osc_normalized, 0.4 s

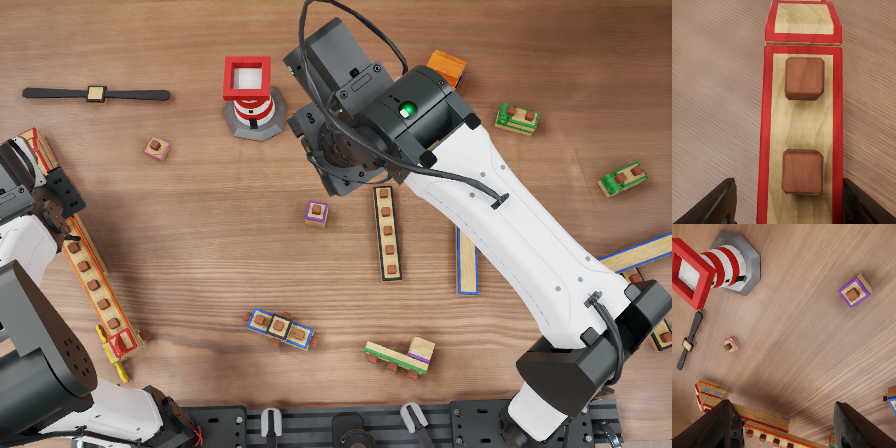R 327 31 265, 33 30 -90, -77 -47 -44, 49. L 364 456 59, 53 32 -78, 51 -86 0, 49. Camera 27 25 885, 31 -2 -95, -3 -100 1

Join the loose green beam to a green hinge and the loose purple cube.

[0.075, -0.190, -0.092, -0.106, -0.053, 0.084, -0.30, -0.021, -0.040, 0.097, -0.001, -0.031, -0.023, -0.05]
